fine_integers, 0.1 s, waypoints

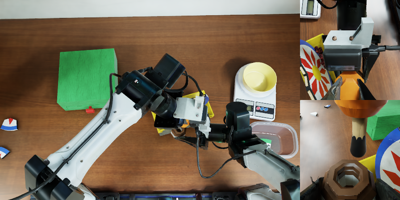R 220 -47 117, 16 94 -31, 98 -18 -1, 47. L 224 -47 232, -9 -55 -83, -98 18 -1, 18. Camera 28 40 906, 35 1 -94, -1 -100 -1
22010,-4691,11717,-15896,-13175,-11434,4686,22435,-4678,23215,16850,-20389,5268,1756

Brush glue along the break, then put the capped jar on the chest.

21983,-4633,11761,-15959,-13156,-11357,3658,22125,-4186,22379,16949,-20262,4950,444
